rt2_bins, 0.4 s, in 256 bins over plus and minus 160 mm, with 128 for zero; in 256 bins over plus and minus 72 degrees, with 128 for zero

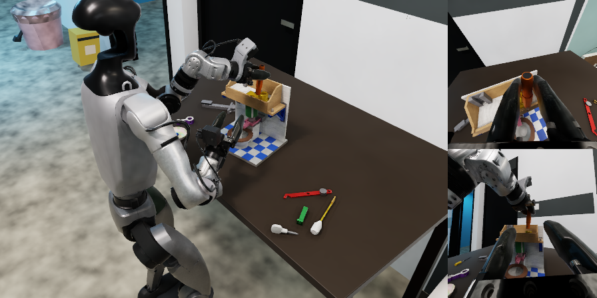R 262 -95 199, 76 37 53, 35 -93 14, 47. L 414 -41 268, 94 -9 -32, -11 -99 -5, 16. Camera -293 -829 783, 47 65 -60, 81 -58 0

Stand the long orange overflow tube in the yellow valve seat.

0 128 128 128 128 128 128 89 135 131 127 126 126 125 255
